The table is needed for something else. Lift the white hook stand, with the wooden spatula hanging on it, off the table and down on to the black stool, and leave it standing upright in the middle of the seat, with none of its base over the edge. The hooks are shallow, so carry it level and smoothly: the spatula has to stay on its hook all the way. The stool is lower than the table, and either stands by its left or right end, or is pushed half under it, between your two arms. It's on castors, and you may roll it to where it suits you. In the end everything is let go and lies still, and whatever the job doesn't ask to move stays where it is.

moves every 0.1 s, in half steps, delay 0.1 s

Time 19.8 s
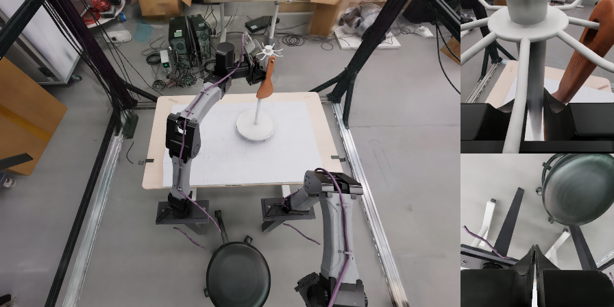C562 R557696234506599486410500455000 L540641418597505524524495403018

L492468488505500498490
L492468488505500498490
L494472489
L494480493
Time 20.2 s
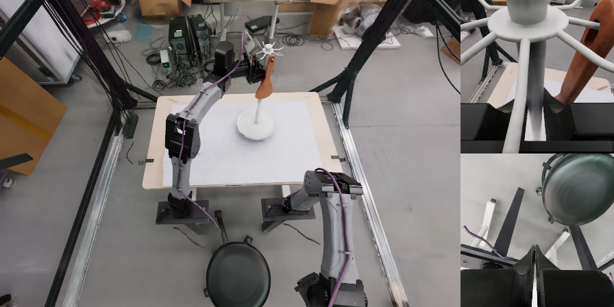C562 R557696234506599486410500455000 L540638416597504524524497403018

L496492498
L500504504
L499512506
L501512507
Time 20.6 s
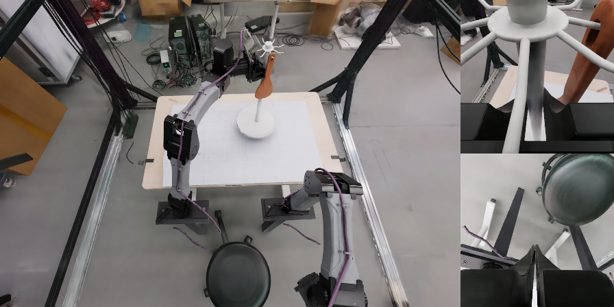C562 R557696234506599486410500455000 L540636415597503524524498403018

L501510507
L501510507
L501510507
L501510507
L501508507
L502508505
L499508497
L497508488499504502490
L490506463499508502490
L483504438499514502490
L475500397499522502490
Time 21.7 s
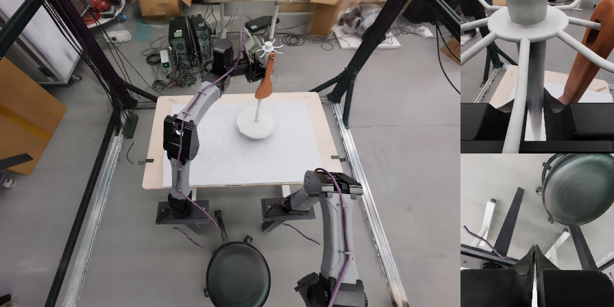C562 R557696234506599486410500455000 L539637413597503523523497403018

L470488369500528500490
L462480342501534498490
L459480329501538498490
L458488322500540500490
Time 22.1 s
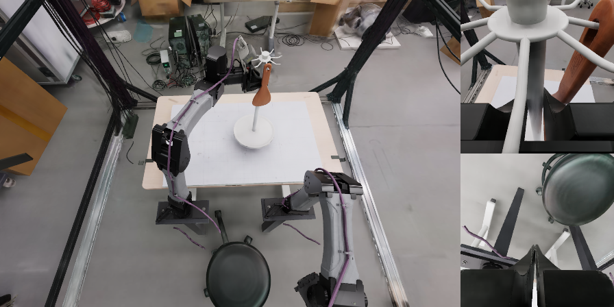C562 R557696234506599486410500455000 L533632393599502510510499401018

L458500322497542503490
L461512326494542504490
L464520327491542505490
L470526330491544505490
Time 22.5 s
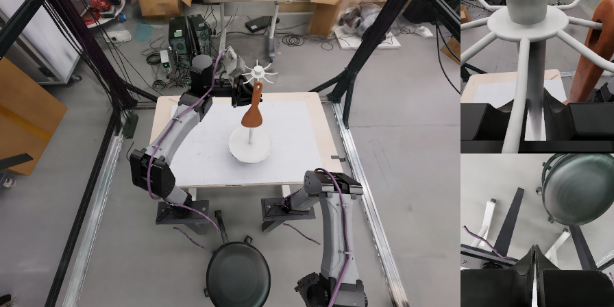C562 R557696234506599486410500455000 L526625365600500491491503400018

L471528332489544506490
L472530335488544508490
L472534339487544510490
L475536343488546508490
